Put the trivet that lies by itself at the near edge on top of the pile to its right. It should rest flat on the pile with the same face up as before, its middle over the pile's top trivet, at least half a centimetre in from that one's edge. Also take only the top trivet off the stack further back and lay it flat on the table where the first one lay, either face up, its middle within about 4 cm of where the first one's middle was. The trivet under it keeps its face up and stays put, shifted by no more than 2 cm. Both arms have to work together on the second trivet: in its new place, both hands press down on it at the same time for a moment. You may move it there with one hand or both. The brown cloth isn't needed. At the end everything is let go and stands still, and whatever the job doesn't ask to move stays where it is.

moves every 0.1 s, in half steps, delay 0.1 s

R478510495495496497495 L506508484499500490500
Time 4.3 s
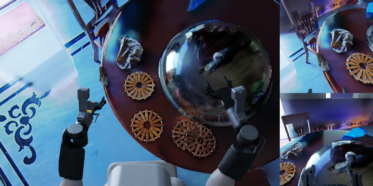C570 R579738352473523594596499528070e569770231 L444777347511560579599499487071e425766221

R457518492493494496495 L513516470497500480500
R429532487488488493489 L520530448493500465495
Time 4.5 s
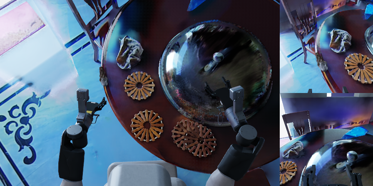C570 R576739351472525593596499529067e569770230 L445778345515560579599494487071e426766218

R411544483483484492491 L527536434495498454495
R404554481483482490486 L527546425492496452494
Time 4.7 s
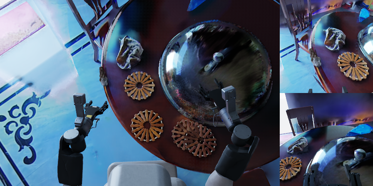C570 R568743350469530590594498533061e569770228 L448780340524558578597479486068e428766212

R404560481483482488490 L530548424490498453500e513472414
R406568480481482488486 L531548428490498453495e507468422
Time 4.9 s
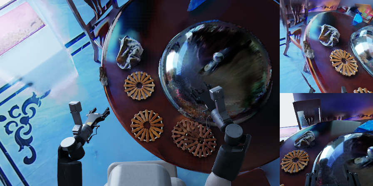C570 R559749348465537586592497539053e570769226 L452784333534554577591461487064e431764203

R409570482481482488491 L529554429490500453500
R415578482481484488486 L534554432490500453495
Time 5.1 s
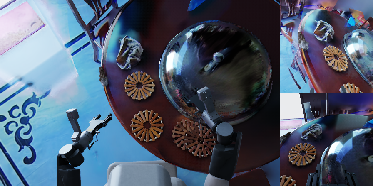C570 R549756346461544581589496545044e571769225 L456788326543549576583445488062e432761196

R421582483483482490490 L535554433490498453500
R428590485481482490486 L540554436490498453495
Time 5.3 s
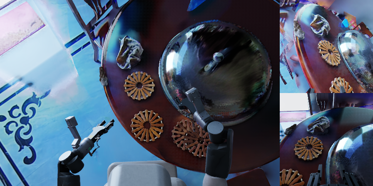C570 R541764345459551575586495550036e572769225 L460792320552542574572431489059e434758190

R437598487481484488490 L542556436490498453500
R446600489481482488486 L546554439490498451495
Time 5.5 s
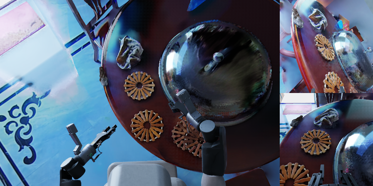C570 R534773343456558569583496556028e572769225 L464797313558534574559419491056e436756186

R454604489481482488490 L549556442490500451500
R467604494483484490487 L552554446492500451495e494498500
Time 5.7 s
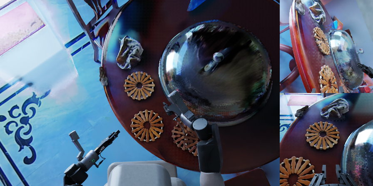C570 R529784342455564562579497561019e573768227 L469802308564525573543410493053e438755184

R474604494483484490492 L553554448490500451500e491504506
R484592496485486489493 L550552452490502459495
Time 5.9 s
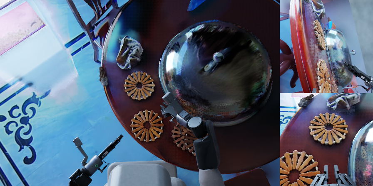C570 R525794341453569555575498566011e574768229 L474806302567514573525403496050e438755185

R491580498487488491500 L543544465493500465500
R498558500490492494493 L531530478496500474500
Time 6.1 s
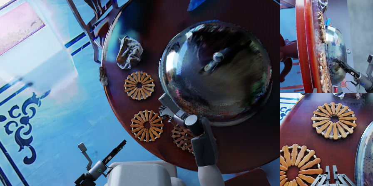C570 R524804341453573549572499570005e575768232 L479811298569506572511401498048e438756186

R500542502493494496500 L523522486498500482500
R500520502 L511508495499500490500
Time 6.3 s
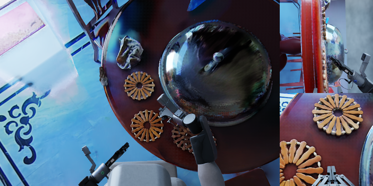C570 R523809340453576545570500571000e576768233 L482814295569502572503400500047e439757187

R500506502 L506504499e490500502
Le490498501
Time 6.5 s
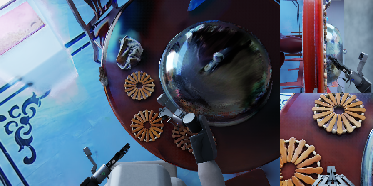C570 R523811341453577544569501572000e576768234 L483814295569500572500400500047e438758188

hold
hold
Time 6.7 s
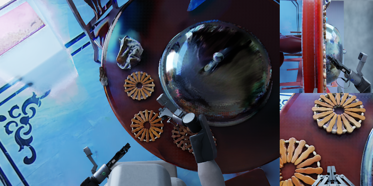C570 R523811341453577544569500572000e576768234 L483814295569500572500400500047e438757188

hold
R498514500 L503500503
R496528499 L506500507
